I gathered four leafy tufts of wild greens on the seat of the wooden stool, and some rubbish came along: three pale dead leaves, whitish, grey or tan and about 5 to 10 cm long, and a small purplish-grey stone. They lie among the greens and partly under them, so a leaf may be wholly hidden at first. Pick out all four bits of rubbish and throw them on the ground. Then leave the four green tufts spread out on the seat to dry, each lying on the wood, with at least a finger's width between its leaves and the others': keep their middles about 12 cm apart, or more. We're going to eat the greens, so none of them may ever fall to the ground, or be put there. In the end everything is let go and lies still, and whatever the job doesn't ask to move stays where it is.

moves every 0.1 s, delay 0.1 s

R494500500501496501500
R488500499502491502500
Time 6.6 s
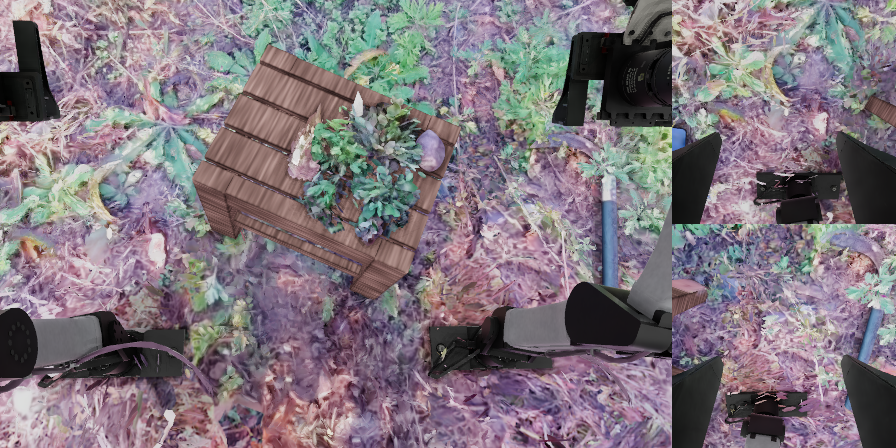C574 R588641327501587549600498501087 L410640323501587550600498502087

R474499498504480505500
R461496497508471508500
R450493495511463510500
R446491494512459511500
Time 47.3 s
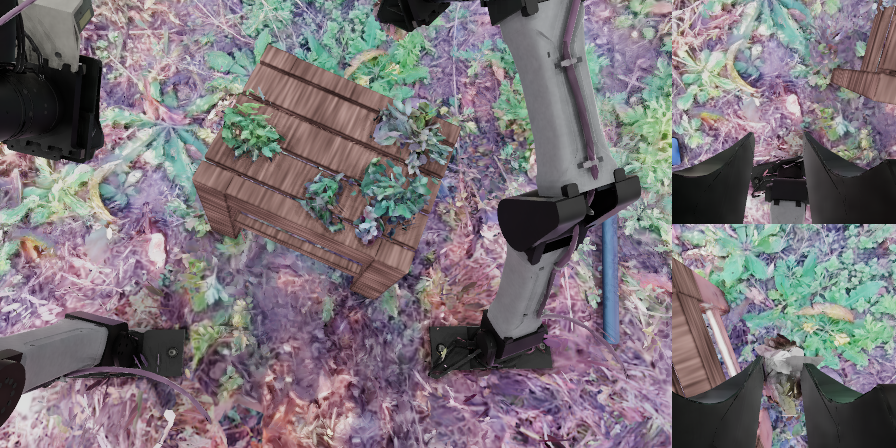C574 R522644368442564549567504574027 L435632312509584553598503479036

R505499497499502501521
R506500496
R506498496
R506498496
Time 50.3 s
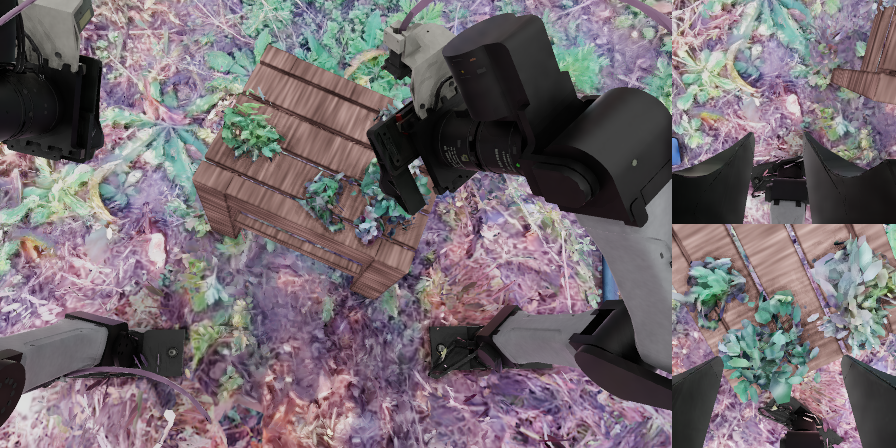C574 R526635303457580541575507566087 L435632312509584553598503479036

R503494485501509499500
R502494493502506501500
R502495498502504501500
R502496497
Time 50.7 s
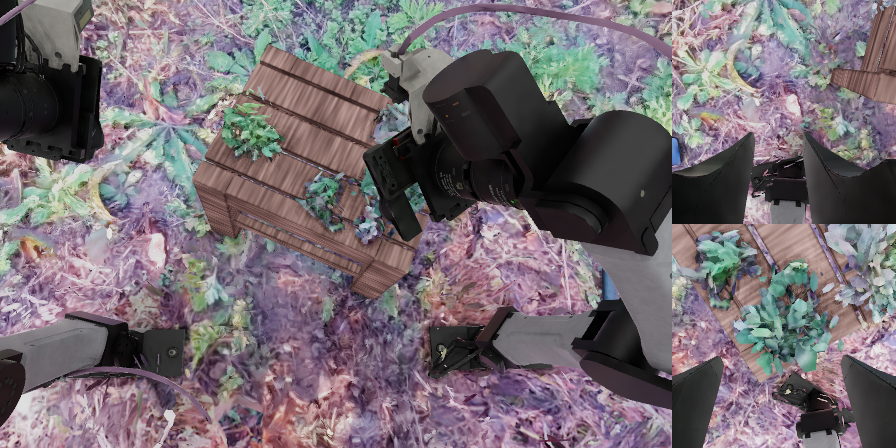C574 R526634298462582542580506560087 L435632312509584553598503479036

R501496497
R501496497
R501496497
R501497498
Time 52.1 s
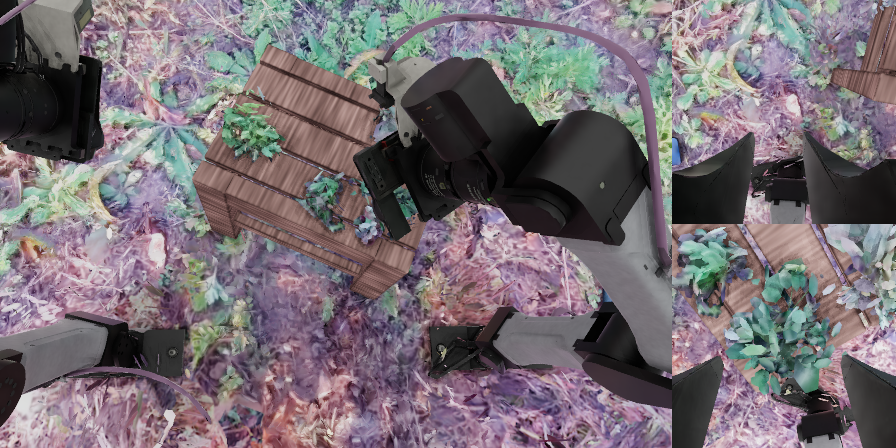C574 R525643300467586540581504558087 L435632312509584553598503479036

R498535505495498498500
R501519502497498500500
R503511499
R502507500498499501460
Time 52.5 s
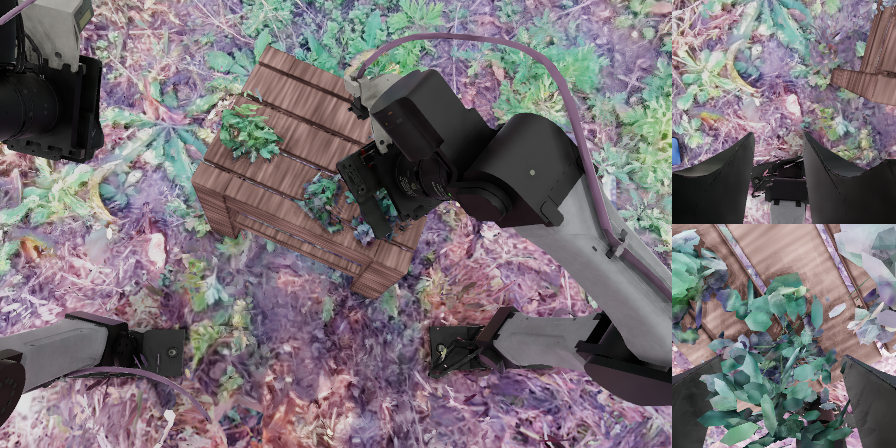C574 R523653301470588536581504559087 L435632312509584553598503479036

R502506500498499500460
R501506501498499500460
R501507501498499500460
R501506500498499500460
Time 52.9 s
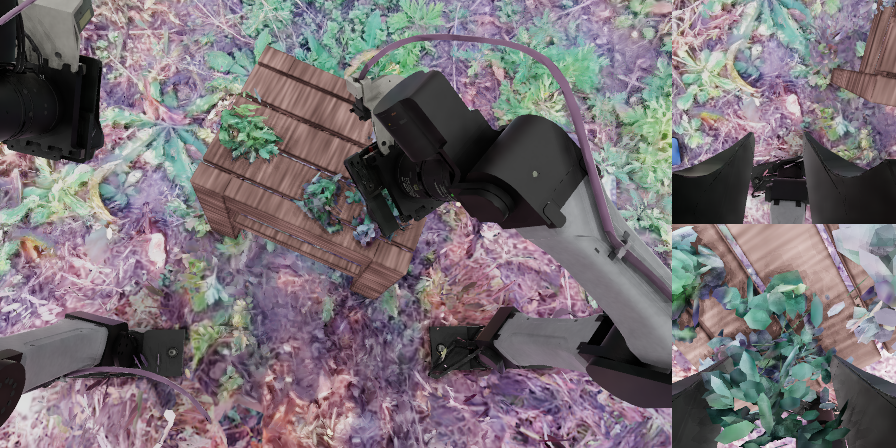C574 R524653301469588536581504559070 L435632312509584553598503479036

R501495500
R500485500
R499479500
R496477504
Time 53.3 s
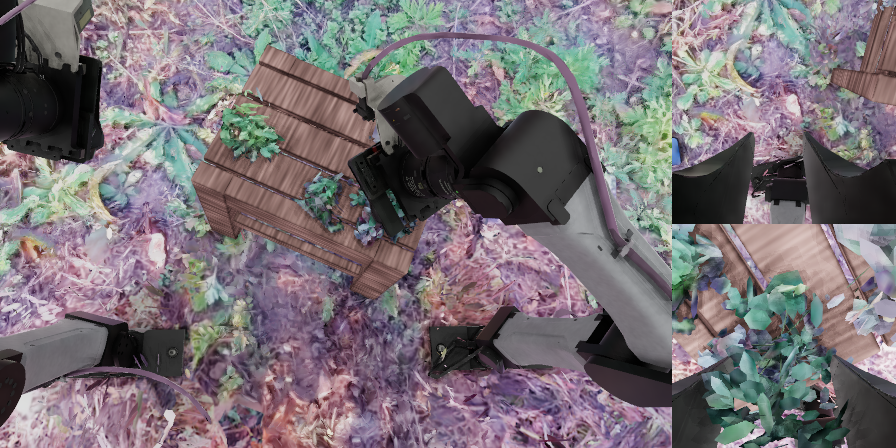C574 R525651300470589534580505559070 L435632312509584553598503479036

R496485503
R496492504
R497497503
R497497502
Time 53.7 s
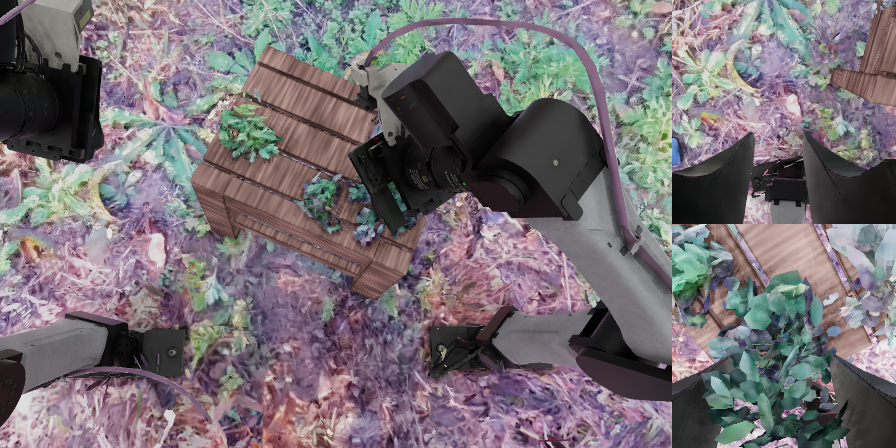C574 R524647301469589534580505560070 L435632312509584553598503479036

R498497502
R498497502
R498498502
R499499501
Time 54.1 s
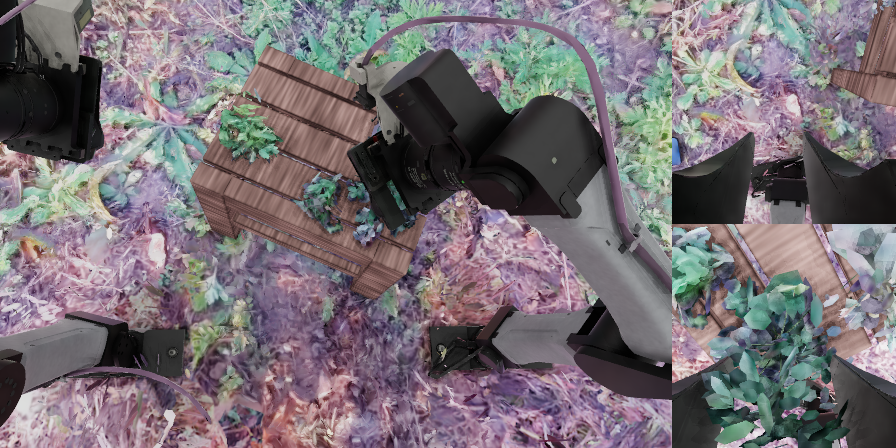C574 R524647301469589534580505560070 L435632312509584553598503479036

hold
hold
hold
R493490512503501501490
R487481524506501503490
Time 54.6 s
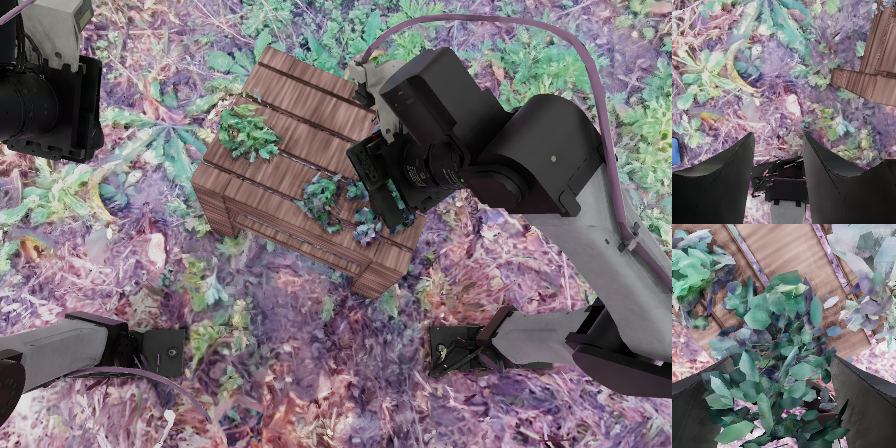C574 R524646301469589534580505560070 L435632312509584553598503479036

R475478547509501505490
R468481563511501506490
R462490573511501506490
R461498574511500505490
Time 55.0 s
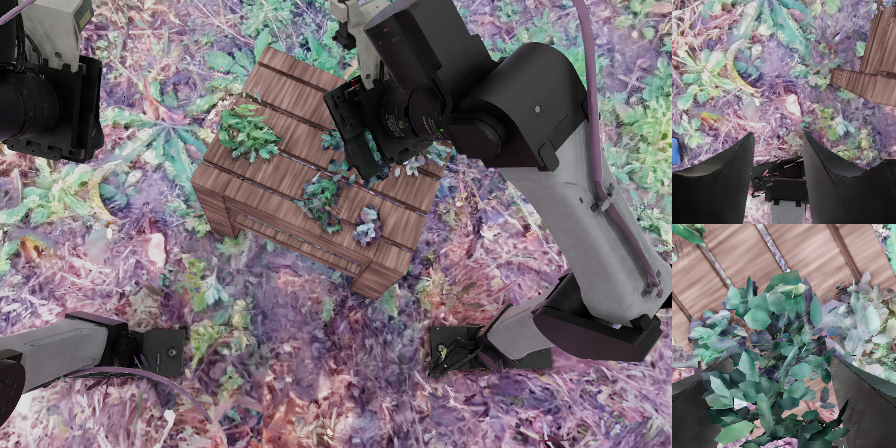C574 R514639318463582544581506558070 L435632312509584553598503479036

R469513559506499502490
R476525546501498499490
R485531528496498497490
R489532519495498496490
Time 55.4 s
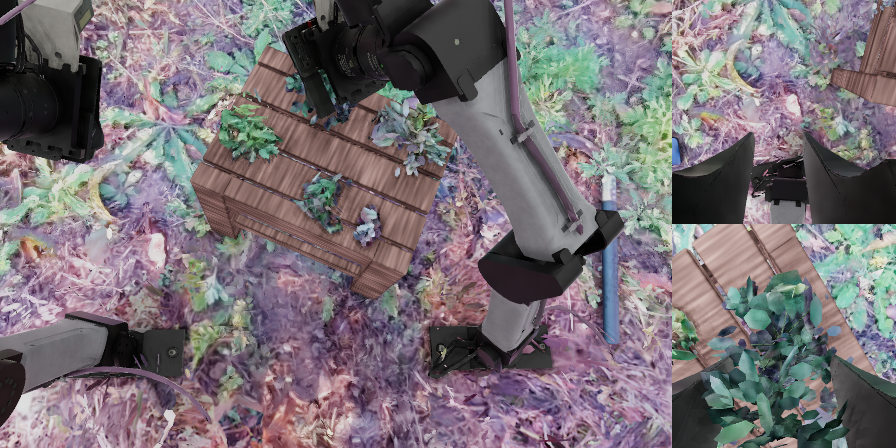C574 R503644337462579548581504558070 L435632312509584553598503479036

R494525509494498496490
R496518504493498496490
R498511502495499497490
R498506503
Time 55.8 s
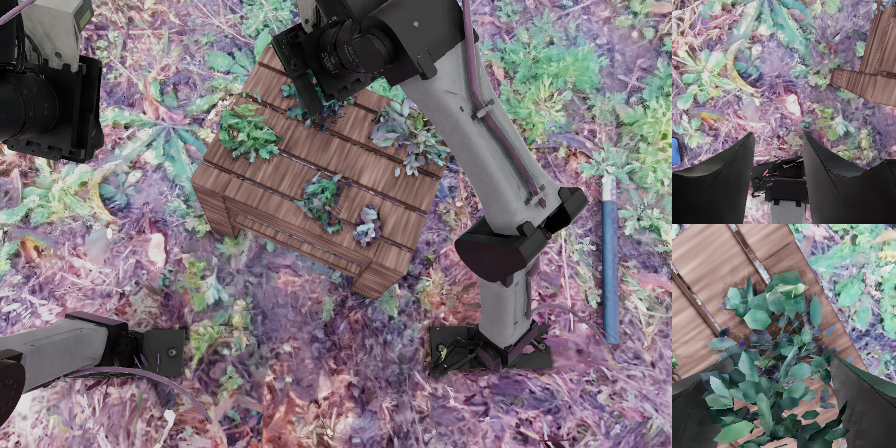C574 R501653340466585541581504559070 L435632312509584553598503479036

R499503502500499500518
R499502501500499500518
R499502501500500500515
R499502501
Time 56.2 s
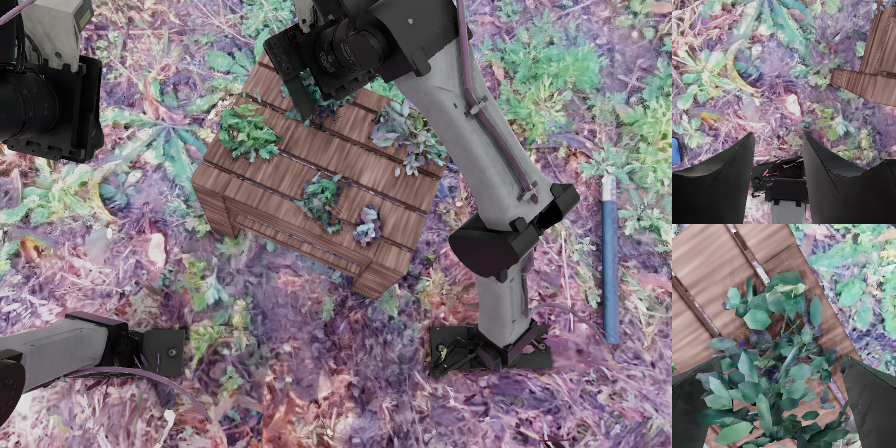C574 R501653340467585540581504559086 L435632312509584553598503479036

R500502501
R500502501
R503491496502500502500
R505479493505500503500
